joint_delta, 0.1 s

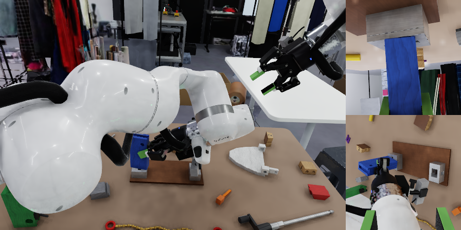R joints 5 -2 -9 -106 47 101 -13, 573 -266 328, 7 71 -70, 3 -70 -71, 60. L joints -55 44 6 -72 40 75 49, 510 75 105, 17 85 -51, -98 19 0, 29. Camera -115 16 593, 87 -3 -49, -1 -100 6

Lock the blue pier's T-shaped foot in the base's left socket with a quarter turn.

R500500500500500500500499 L500496500492503505498471
